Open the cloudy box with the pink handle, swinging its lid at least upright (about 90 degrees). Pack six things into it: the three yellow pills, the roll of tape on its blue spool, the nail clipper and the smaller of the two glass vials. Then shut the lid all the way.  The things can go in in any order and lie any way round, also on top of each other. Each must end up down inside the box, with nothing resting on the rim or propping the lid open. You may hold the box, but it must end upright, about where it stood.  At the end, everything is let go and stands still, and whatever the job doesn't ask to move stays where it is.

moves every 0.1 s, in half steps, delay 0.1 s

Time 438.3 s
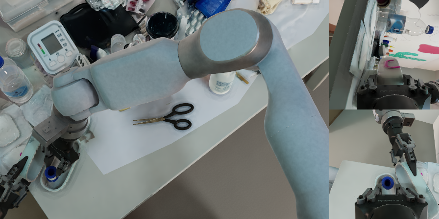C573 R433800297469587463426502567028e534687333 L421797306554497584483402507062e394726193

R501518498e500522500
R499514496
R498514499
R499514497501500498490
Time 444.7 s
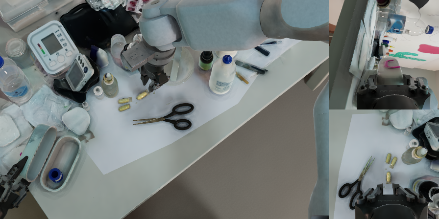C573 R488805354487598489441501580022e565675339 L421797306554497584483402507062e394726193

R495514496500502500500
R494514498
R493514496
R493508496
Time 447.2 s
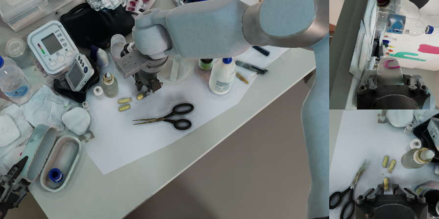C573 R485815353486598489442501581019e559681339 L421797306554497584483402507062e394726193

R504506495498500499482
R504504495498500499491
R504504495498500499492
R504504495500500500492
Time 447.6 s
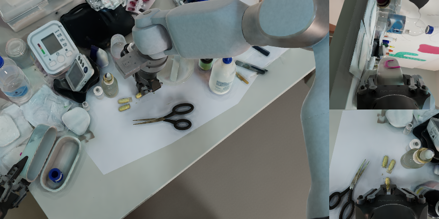C573 R484815354486598489442501581009e559680339 L421797306554497584483402507062e394726193

R505492497
R507480498
R507458504
R507444511
R501462509
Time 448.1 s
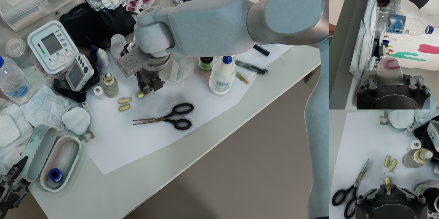C573 R486809353487598488441502581009e561677339 L421797306554497584483402507062e394726193

R499484504
R500496500
R499496502
R499496502
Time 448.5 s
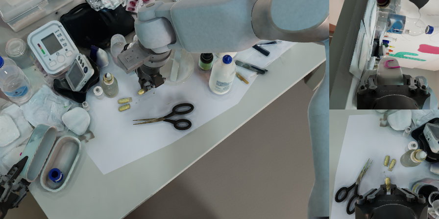C573 R486807354486598489441501581009e562675339 L421797306554497584483402507062e394726193

R499496502
R497496501
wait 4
R498478499500498500492
R497454497499496502492
R468442475498492506492
R442446450497488510492
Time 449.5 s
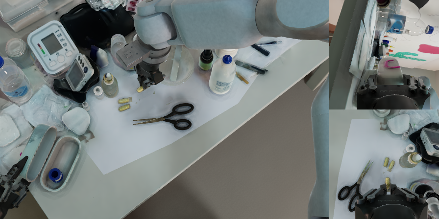C573 R484799352485598488440501580009e563671339 L421797306554497584483402507062e394726193

R435464440497486510492
R443482447500488508492
R448490450500490506492
R447494448498490506492
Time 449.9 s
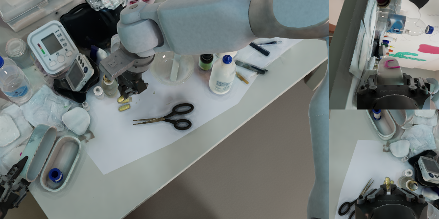C573 R472794342480597486433497575009e559669338 L421797306554497584483402507062e394726193

R445500447498490506492
R445502447498490506492
R445504447498490508492e475526500
R445506449498490508492e477532501
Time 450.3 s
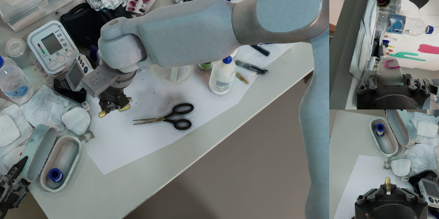C573 R462793333477596484429495570009e554670338 L421797306554497584483402507062e394726193

R447508450498492506492
R444508451498492506492
R446512452498490508492
R446514452498490508492
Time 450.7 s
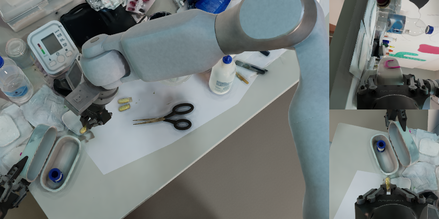C573 R451795323473594481425492566009e548675337 L421797306554497584483402507062e394726193

R449522455498490506492
R449530457500490506492e465546491
R456532461500492506492e471548493
R471520472497496503492
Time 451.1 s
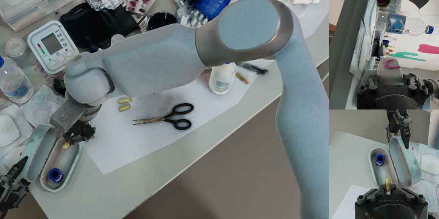C573 R440799314470593479421489561009e541682335 L421797306554497584483402507062e394726193

R485524489
R492534498499498502492
R498538493
R499532496499498502492
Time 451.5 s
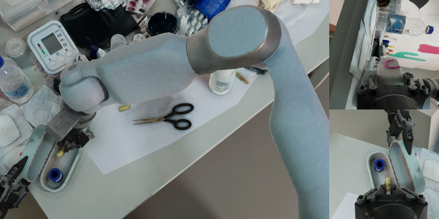C573 R437804312469592477421489560009e537687334 L421797306554497584483402507062e394726193

R497524497
R499520497
R497518497
R497518497500498500492
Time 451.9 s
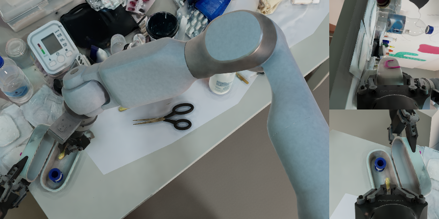C573 R437808311469592476420488559009e537690334 L421797306554497584483402507062e394726193

R499518497
R501516498502498501492
R501510498
R501508496
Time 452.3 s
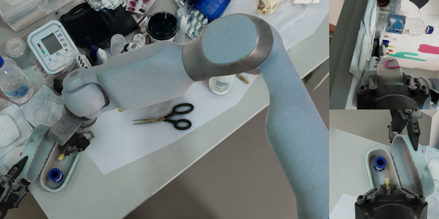C573 R436811311468592477420487559009e536692333 L421797306554497584483402507062e394726193

R501506496
R501504496
hold
hold
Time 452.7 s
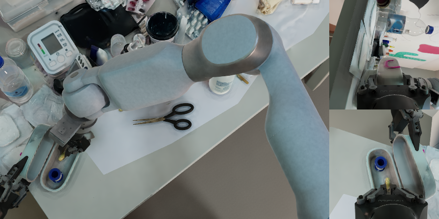C573 R436811311468592477420487558009e536692333 L421797306554497584483402507062e394726193

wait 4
R500500500500500500514
R500500500500500500508
R500500500500500500505
hold
hold
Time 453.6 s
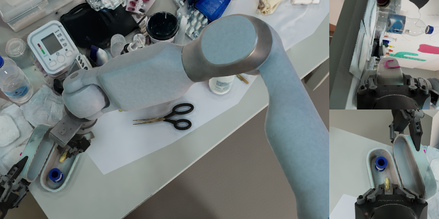C573 R436812311468592477420487558016e536691333 L421797306554497584483402507062e394726193

hold
R502478501
R504456499497500501500
R522430517501512498500
R540418533504524495500
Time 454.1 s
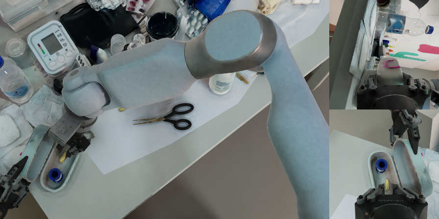C573 R439805312469592478422488561016e539687335 L421797306554497584483402507062e394726193

R547436538504522495500
R553462538503518497500
R555478538503518497500
R557484539504520495500
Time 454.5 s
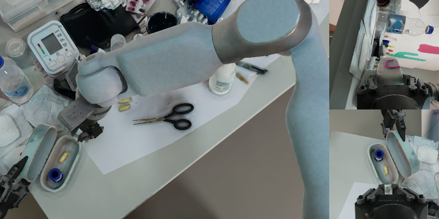C573 R447796319469594485430488571016e549680338 L421797306554497584483402507062e394726193

R558490541502520494500e541464504
R558492541502518494500e535460501
R560498548506518495505
R560506544504518495505
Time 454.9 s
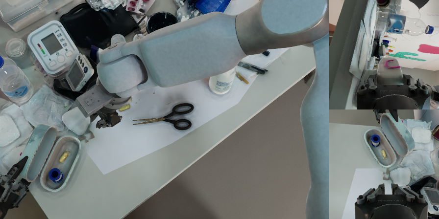C573 R460794329470595492442488580017e558674339 L421797306554497584483402507062e394726193

R560510542502518494500e530474499
R555516545504520495500e518472497
R551522543504518495500
R544524533502516494500
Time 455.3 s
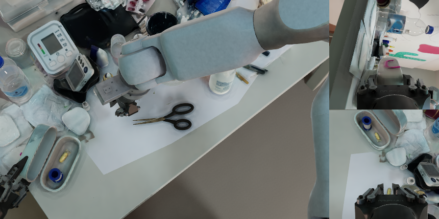C573 R470797337473596497451488587021e563671339 L421797306554497584483402507062e394726193

R532518525501512496500e497484497
R518522516501508498500e480480496
R509524518503506497500
R505522510501506498500
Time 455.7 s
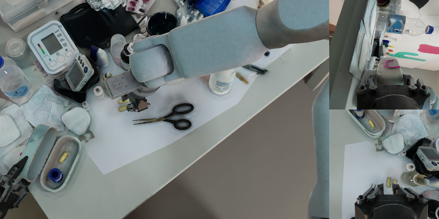C573 R475802341475597500458489590021e563669338 L421797306554497584483402507062e394726193

R502520507
R502516507501504498500e472488495
R501514504e468482494
R501510509503502499500
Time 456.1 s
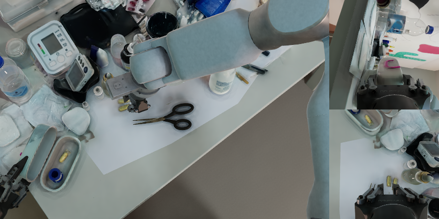C573 R476806342475597501461489591021e560670338 L421797306554497584483402507062e394726193

R503512509501506498500
R503512505
R501506503e486494498
Re489490496
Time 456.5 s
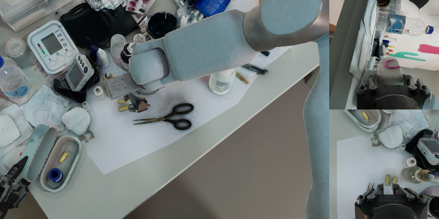C573 R476808343476597502462489592021e557670338 L421797306554497584483402507062e394726193

R499498504
hold
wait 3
R496504501
R494508500502498501500
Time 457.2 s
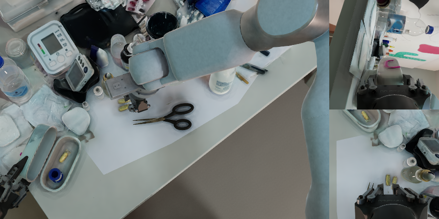C573 R476808344476597502463489592021e556670338 L421797306554497584483402507062e394726193

R492512498
R490514497
R490514499
R492510500502498501500e482502497
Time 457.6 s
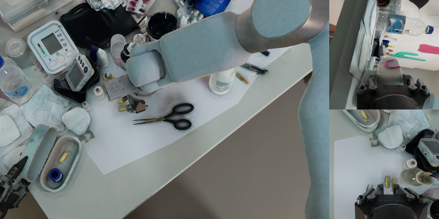C573 R474811344476597503462488592021e554671338 L421797306554497584483402507062e394726193

R494512498e484502497
R498514499
R498514499
R498512499
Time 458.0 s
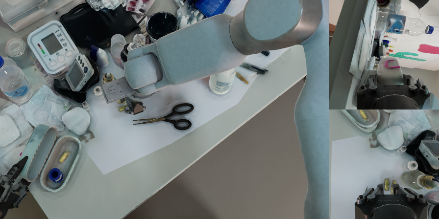C573 R473812344476597503461487591021e552672337 L421797306554497584483402507062e394726193

R500510500
R501510498
R501510498
R501510498
